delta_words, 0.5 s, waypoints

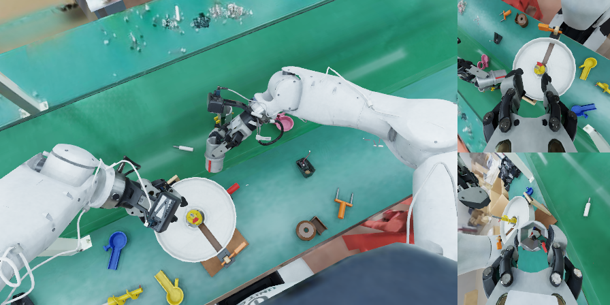R -39 706 256, -76 45 -47, -10 64 77, 54. L -121 647 86, 69 71 -13, -43 26 -86, 33. Camera 910, 0 95 33, 100 0 0

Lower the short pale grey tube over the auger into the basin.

R up 50 near 40 tipnear 21 cw 2 tipleft 2 close 41 L right 10 up 30 near 10 tipaway 21 cw 3 tipright 7 open 20
